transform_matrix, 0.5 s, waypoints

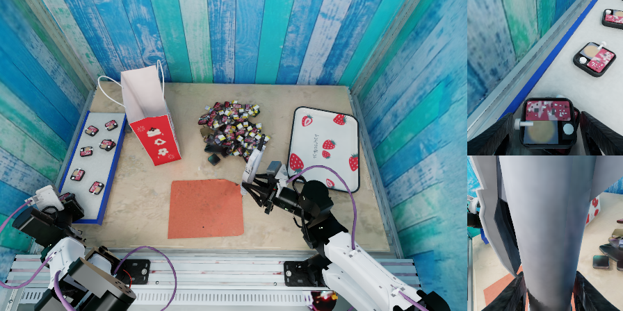R 221 -88 195, 47 87 -11, 84 -49 -23, 32. L 197 491 64, 73 45 -52, 52 -85 0, 51. Camera -45 -38 839, 47 -1 -88, 1 -100 2
right matrix: 0.252 0.844 0.474 0.221 -0.019 -0.485 0.874 -0.088 0.968 -0.229 -0.106 0.195; gripper: 0.032
left matrix: 0.440 0.525 0.729 0.197 0.273 -0.851 0.448 0.491 0.855 0.002 -0.518 0.064; gripper: 0.051

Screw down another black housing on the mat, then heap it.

right matrix: 0.251 0.845 0.472 0.221 -0.019 -0.483 0.875 -0.088 0.968 -0.229 -0.105 0.195; gripper: 0.000
left matrix: 0.442 0.517 0.733 0.198 0.277 -0.856 0.437 0.490 0.853 0.010 -0.522 0.065; gripper: 0.040
